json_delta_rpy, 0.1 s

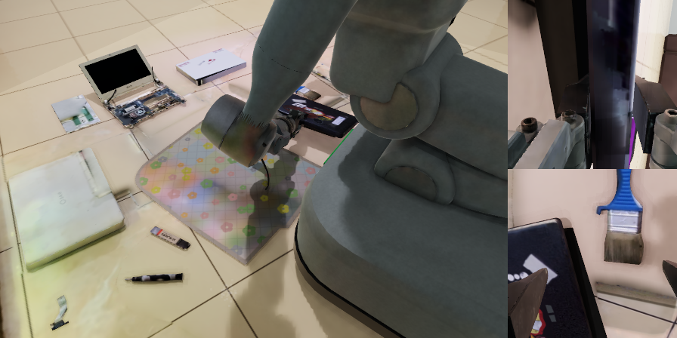R 389 -475 190, -1 31 -95, -12 -94 -30, 77. L 248 -227 72, 2 -94 -35, 1 -35 94, 23. Camera -158 628 775, 41 -56 -72, -81 -59 0

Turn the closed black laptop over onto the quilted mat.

{"right": {"grip": 0.77}, "left": {"position": {"x": 0.3, "y": -3.7, "z": 7.7}, "rotation": {"roll": 0.2, "pitch": 0.0, "yaw": 0.0}, "grip": 0.00}}
